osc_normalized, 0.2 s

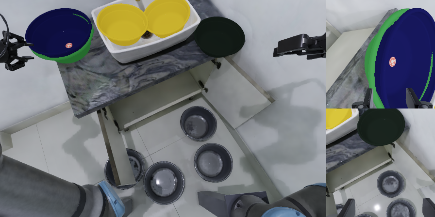R 421 -347 389, 47 4 -88, -10 -99 -10, 88. L 690 497 176, 62 -26 -74, 67 -31 68, 47. Camera 155 4 752, 38 -4 -93, -9 -100 0

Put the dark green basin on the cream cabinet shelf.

[0.300, 0.040, -0.153, 0.161, -0.010, -0.191, -1.00, 0.001, 0.002, 0.001, 0.000, 0.000, 0.000, -0.09]
